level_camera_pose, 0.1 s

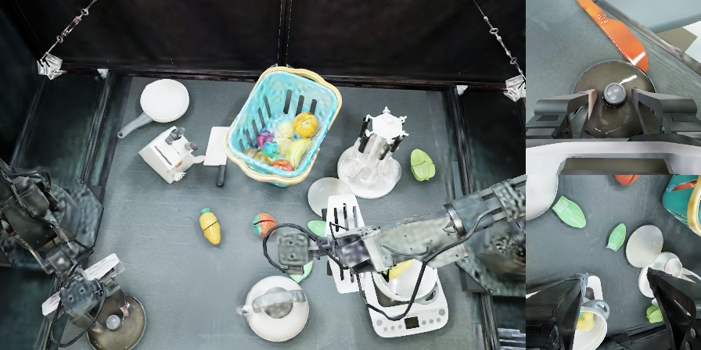R 131 759 252, -14 91 38, -8 -39 92, 57. L -280 888 131, 44 71 -55, -77 -2 -64, 41. Camera 917, 1 90 45, 100 -1 0
R533690313486591538492461592057 L430722283544571445423498436041

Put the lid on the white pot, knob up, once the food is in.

R513686317486592535530470590058 L430722283544571445423498436042
